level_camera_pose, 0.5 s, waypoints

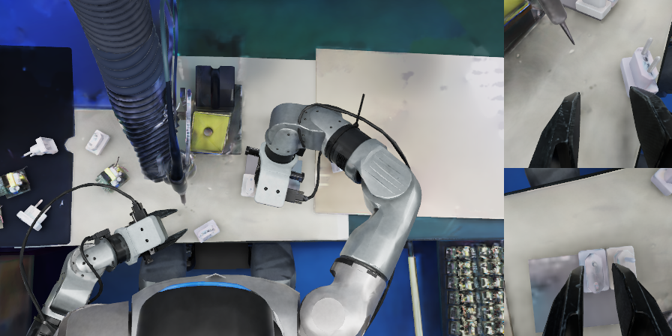R 87 802 50, -11 87 -49, -97 0 23, 19. L -75 819 -15, 77 52 36, 43 -1 -90, 33. Camera 857, 8 99 10, 100 -8 0
R522701262489587451403500523019 L481705246577552536543499410033

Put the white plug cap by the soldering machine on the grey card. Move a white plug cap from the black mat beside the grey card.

R502698247471592473431500573019 L446698271546572552576499435033
